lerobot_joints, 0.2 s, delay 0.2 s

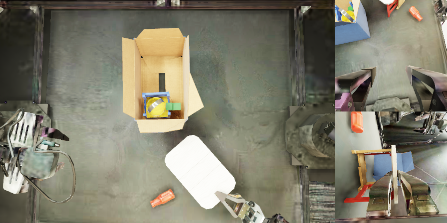R joints 63 29 40 92 -92 -111, -165 -142 104, 48 88 0, 0 0 100, 7. L joints -12 -42 35 1 69 -2, -44 234 259, -7 -46 -88, -98 17 -1, 49. Camera -11 -10 848, 10 1 -99, 1 -100 -1
{"right_j1.pos": 63.0, "right_j2.pos": 29.1, "right_j3.pos": 39.9, "right_j4.pos": 91.8, "right_j5.pos": -91.6, "right_j6.pos": -110.7, "right_grip.pos": 13, "left_j1.pos": -12.1, "left_j2.pos": -42.4, "left_j3.pos": 34.9, "left_j4.pos": 1.0, "left_j5.pos": 68.6, "left_j6.pos": -2.0, "left_grip.pos": 94}

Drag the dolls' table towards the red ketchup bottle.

{"right_j1.pos": 62.9, "right_j2.pos": 29.1, "right_j3.pos": 39.5, "right_j4.pos": 92.4, "right_j5.pos": -91.6, "right_j6.pos": -110.7, "right_grip.pos": 70, "left_j1.pos": -9.0, "left_j2.pos": -44.2, "left_j3.pos": 40.3, "left_j4.pos": -2.6, "left_j5.pos": 57.8, "left_j6.pos": -1.0, "left_grip.pos": 77}
